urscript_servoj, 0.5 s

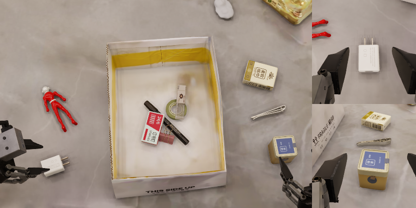R joints -59 22 -40 107 48 29 36, 392 -256 96, 90 20 -38, 20 -98 -2, 70. L joints -31 -26 113 -89 -55 -13 27, 415 264 81, 20 -61 -76, -95 -31 0, 52. Camera 113 42 1055, 39 -2 -92, -4 -100 0
servoj([-1.0355, 0.3852, -0.6949, 1.8713, 0.8391, 0.5076, 0.6321]) # right
rq_move(75) # right
servoj([-0.5336, -0.4594, 1.9768, -1.5613, -0.9676, -0.2262, 0.4706]) # left
rq_move(121) # left

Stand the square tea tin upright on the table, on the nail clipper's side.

halt
